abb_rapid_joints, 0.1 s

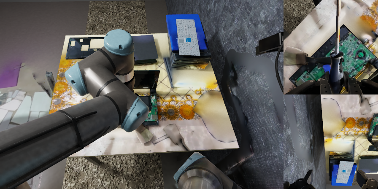R joints 44 -126 109 -95 -71 -42, 377 -374 420, 48 -3 -88, 1 100 -2, 87. L joints 41 -85 115 -119 -90 -3, 409 28 120, -1 1 -100, 72 70 -1, 32. Camera 78 -6 753, 48 -5 -87, -6 -100 2
T_ROB_R: MoveAbsJ [44.0,-125.6,109.4,-95.5,-70.9,-42.1], vmax, fine, tool0;
T_ROB_R: g_MoveTo 87.0;
T_ROB_L: MoveAbsJ [40.9,-84.9,114.9,-119.4,-90.4,-3.3], vmax, fine, tool0;
T_ROB_L: g_MoveTo 31.7;

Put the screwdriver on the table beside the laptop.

T_ROB_R: g_MoveTo 87.6;
T_ROB_L: MoveAbsJ [40.9,-85.2,114.9,-119.2,-90.4,-2.1], vmax, fine, tool0;
T_ROB_L: g_MoveTo 0.4;
